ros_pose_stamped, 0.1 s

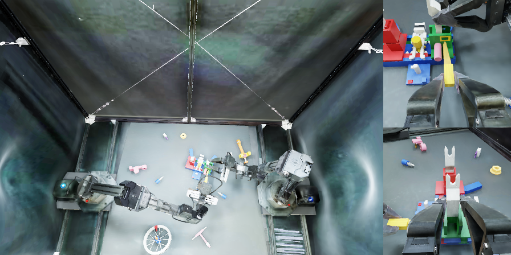R 144 -110 96, 26 93 -27, 96 -27 0, 16. L 52 -94 61, 83 -23 -50, -27 -96 0, 12. Camera -202 5 1269, 43 -2 -90, 2 -100 3
right_pose: {position: {x: 0.1436, y: -0.1099, z: 0.0965}, orientation: {x: -0.634, y: -0.482, z: -0.481, w: 0.366}}
right_gripper: {position: 0.0162}
left_pose: {position: {x: 0.0516, y: -0.0936, z: 0.0612}, orientation: {x: 0.859, y: -0.115, z: 0.494, w: 0.068}}
left_gripper: {position: 0.0119}

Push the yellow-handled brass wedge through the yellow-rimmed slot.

right_pose: {position: {x: 0.1436, y: -0.1099, z: 0.0966}, orientation: {x: -0.634, y: -0.482, z: -0.481, w: 0.366}}
right_gripper: {position: 0.0000}
left_pose: {position: {x: 0.0584, y: -0.0963, z: 0.0613}, orientation: {x: 0.859, y: -0.115, z: 0.494, w: 0.070}}
left_gripper: {position: 0.0000}
